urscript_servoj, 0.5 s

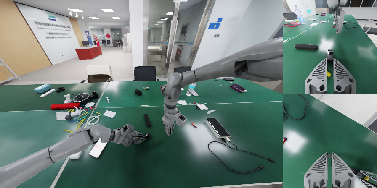R joints 56 -35 -129 -102 -28 59 45, 357 -175 73, -16 -12 -98, -58 81 0, 15. L joints 61 64 26 -129 -28 26 -28, 350 22 23, 25 -73 -64, -95 -32 0, 25. Base. Camera 50 27 647, 81 0 -58, -1 -100 -1
servoj([0.9701, -0.6080, -2.2576, -1.7838, -0.4935, 1.0319, 0.7810]) # right
rq_move(224) # right
servoj([1.0693, 1.1171, 0.4533, -2.2463, -0.4913, 0.4581, -0.4848]) # left
rq_move(203) # left
set_base([0.000, 0.000, 0.0000])

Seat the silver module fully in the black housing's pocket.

servoj([0.9985, -0.5959, -2.2840, -1.7896, -0.4914, 1.0276, 0.7586]) # right
rq_move(235) # right
rq_move(214) # left
set_base([0.000, 0.000, 0.0004])
